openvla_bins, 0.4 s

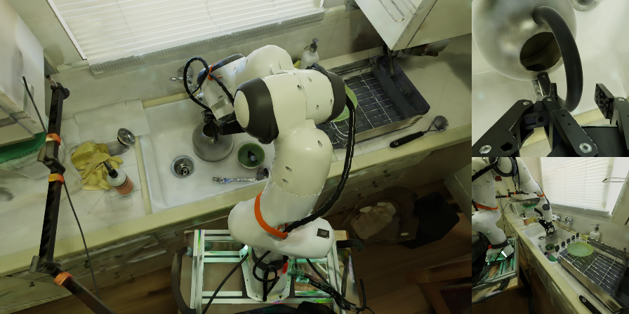R -100 -155 1220, -50 17 85, -84 14 -52, 48. Camera 1075, 0 -45 -89

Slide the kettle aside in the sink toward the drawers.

128 128 128 129 127 128 16
